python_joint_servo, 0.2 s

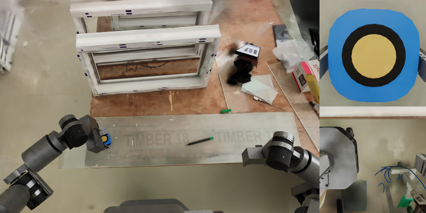R joints 144 -53 40 116 70 -115 -115, 296 -434 110, -1 0 -100, -1 -100 0, 78. L joints -124 -87 144 -85 -34 85 16, 455 197 20, 10 -29 -95, -95 -32 0, 63. Camera -1 -23 1249, 45 -3 -89, -4 -100 1
right.servo_j([2.510, -0.919, 0.690, 2.029, 1.224, -2.007, -2.006])
right.gripper.move(0.078)
left.servo_j([-2.160, -1.521, 2.517, -1.476, -0.595, 1.482, 0.275])
left.gripper.move(0.063)

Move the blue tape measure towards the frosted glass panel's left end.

left.servo_j([-2.160, -1.521, 2.517, -1.477, -0.594, 1.482, 0.273])
left.gripper.move(0.078)
